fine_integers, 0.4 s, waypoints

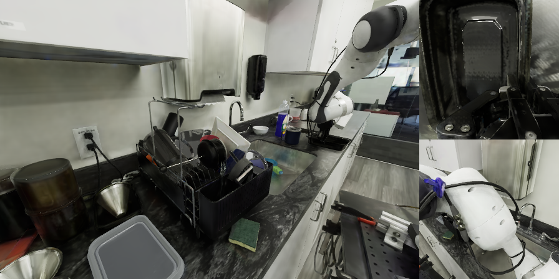R 267 -666 50, -13 -36 -92, 25 89 -38, 14. Camera 305 480 402, 54 -77 -34, -82 -58 -1
26707,-66632,5010,-4150,-29758,5874,1379

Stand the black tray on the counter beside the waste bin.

26929,-67023,4453,-4133,-29833,6192,1254
